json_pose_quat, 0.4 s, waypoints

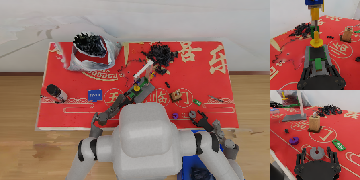R 181 -373 42, 79 57 -21, 59 -81 1, 65. L 331 51 97, 64 -70 -32, -74 -67 1, 39. Camera 0 44 1200, 32 -1 -95, -5 -100 0
{"right": {"position": [0.181, -0.373, 0.042], "rotation": [0.189, -0.740, -0.245, -0.597], "gripper": 0.065}, "left": {"position": [0.331, 0.051, 0.097], "rotation": [0.239, 0.743, -0.325, 0.534], "gripper": 0.039}}

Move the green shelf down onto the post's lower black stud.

{"right": {"position": [0.182, -0.373, 0.043], "rotation": [0.190, -0.740, -0.245, -0.597]}, "left": {"position": [0.331, 0.051, 0.098], "rotation": [0.240, 0.742, -0.326, 0.534], "gripper": 0.000}}
